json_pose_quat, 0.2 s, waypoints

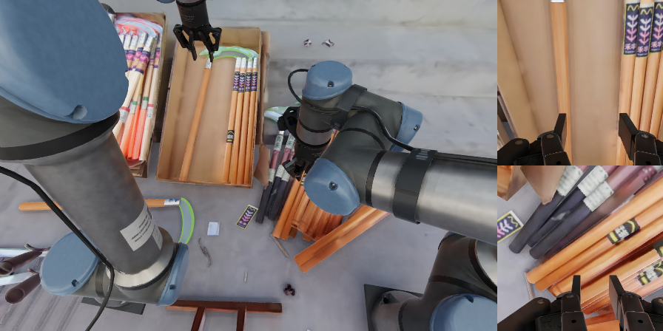R 317 -84 191, -1 -6 -100, 59 -81 4, 28. L 626 270 317, 9 0 -100, 0 -100 0, 50. Camera -22 16 738, 53 9 -84, 16 -99 0
{"right": {"position": [0.317, -0.084, 0.191], "rotation": [0.029, 0.951, 0.308, -0.016], "gripper": 0.028}, "left": {"position": [0.626, 0.270, 0.317], "rotation": [0.000, -0.999, -0.002, -0.043], "gripper": 0.050}}

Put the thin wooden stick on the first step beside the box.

{"right": {"position": [0.250, -0.070, 0.159], "rotation": [0.033, 0.941, 0.333, -0.048], "gripper": 0.023}, "left": {"rotation": [0.000, -0.999, -0.002, -0.044]}}
